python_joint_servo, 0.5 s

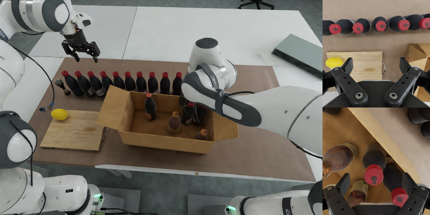R joints 16 -6 17 -118 1 114 -11, 441 -112 203, 1 0 -100, 70 -71 1, 88. L joints 7 -1 -12 -94 0 93 0, 556 399 333, -1 1 -100, -2 -100 -1, 87. Camera -7 -3 871, 52 5 -85, 7 -100 -1
right.servo_j([0.276, -0.101, 0.295, -2.063, 0.018, 1.985, -0.196])
right.gripper.move(0.088)
left.servo_j([0.128, -0.018, -0.208, -1.633, -0.007, 1.628, -0.008])
left.gripper.move(0.087)

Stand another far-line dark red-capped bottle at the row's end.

right.servo_j([0.285, -0.091, 0.294, -2.066, 0.016, 1.994, -0.181])
left.gripper.move(0.088)
